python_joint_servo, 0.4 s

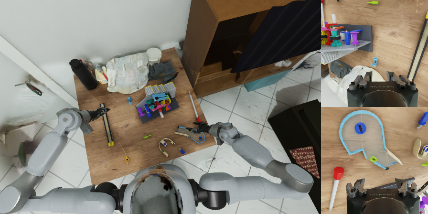R joints -48 2 -23 115 -97 21 14, 377 -239 73, 38 60 -70, -51 77 38, 76. L joints -57 -1 90 -117 12 -29 57, 461 287 255, 43 -33 -84, -31 82 -48, 36. Camera 78 -21 1264, 36 -2 -93, -8 -100 -1
right.servo_j([-0.843, 0.039, -0.407, 2.012, -1.688, 0.360, 0.252])
right.gripper.move(0.076)
left.servo_j([-0.993, -0.022, 1.574, -2.050, 0.214, -0.509, 0.990])
left.gripper.move(0.036)

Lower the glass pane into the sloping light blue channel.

right.servo_j([-0.846, -0.040, -0.414, 2.125, -1.872, 0.441, 0.194])
left.gripper.move(0.037)
